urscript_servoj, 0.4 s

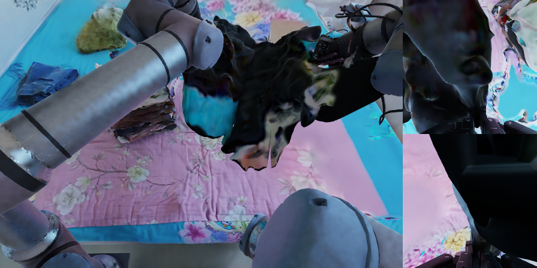R joints 54 -104 104 -112 -57 -4, 542 -356 425, 58 25 -78, 27 84 47, 9. L joints 50 -80 79 -123 -77 -18, 656 6 436, 55 -18 -82, 30 95 -1, 10. Camera -5 -3 828, 57 -2 -82, -1 -100 1
servoj([0.9481, -1.8098, 1.8088, -1.9524, -0.9998, -0.0722]) # right
rq_move(228) # right
servoj([0.8735, -1.3878, 1.3863, -2.1391, -1.3517, -0.3169]) # left
rq_move(225) # left

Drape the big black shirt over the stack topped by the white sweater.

servoj([1.2057, -1.5759, 1.4520, -1.7941, -0.9469, -0.1081]) # right
rq_move(255) # right
servoj([0.9820, -1.5663, 1.4068, -1.9344, -1.2510, -0.4897]) # left
rq_move(254) # left
